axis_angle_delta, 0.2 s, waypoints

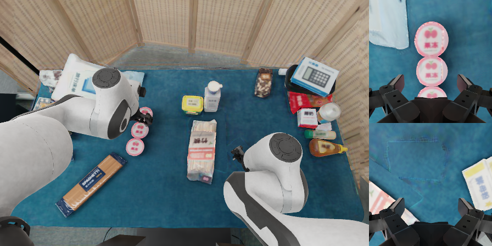R 376 -214 110, 1 1 -100, -78 -63 -2, 85. L 531 204 111, 3 0 -100, -14 -99 0, 85. Camera 243 -10 879, 36 3 -93, 7 -100 0

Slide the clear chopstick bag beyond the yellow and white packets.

right position: 3.1 3.5 -1.1; rotation: -0.05 0.10 -0.99 9.6
left position: -4.7 0.6 3.3; rotation: -0.06 0.90 0.44 1.8; gripper: 8.5
